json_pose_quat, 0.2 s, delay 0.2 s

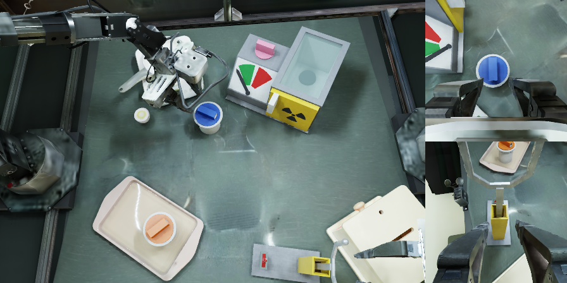R -237 -187 194, 11 85 -52, 99 -13 0, 31. L 117 83 110, -27 -44 -86, -86 51 1, 37. Camera -222 9 732, 36 5 -93, -3 -100 -7
{"right": {"position": [-0.237, -0.187, 0.194], "rotation": [0.324, -0.655, -0.575, -0.368], "gripper": 0.031}, "left": {"position": [0.117, 0.083, 0.110], "rotation": [0.233, 0.480, -0.836, 0.129], "gripper": 0.037}}

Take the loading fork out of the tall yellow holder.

{"left": {"position": [0.119, 0.082, 0.114], "rotation": [0.234, 0.482, -0.833, 0.136]}}
